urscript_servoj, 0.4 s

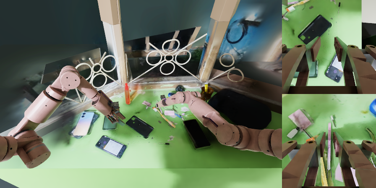R joints -44 106 120 -34 -18 36 -9, 715 -124 21, 60 16 -78, 26 -97 1, 16. L joints -127 -97 115 -95 -38 99 29, 484 99 150, 3 -50 -87, -100 -6 0, 30. Torso joints 14. Base. Camera 59 1 700, 75 0 -66, 0 -100 0
servoj([-0.7601, 1.8581, 2.0948, -0.5934, -0.3215, 0.6227, -0.1610]) # right
rq_move(205) # right
servoj([-2.2211, -1.6933, 2.0113, -1.6624, -0.6585, 1.7216, 0.5000]) # left
rq_move(161) # left
set_torso([0.014])
set_base([0.000, 0.000, 0.0000])

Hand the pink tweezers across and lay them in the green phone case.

servoj([-0.7595, 1.8581, 2.0948, -0.5836, -0.3215, 0.6169, -0.1610]) # right
rq_move(199) # right
rq_move(165) # left
set_base([0.000, 0.000, 0.0002])
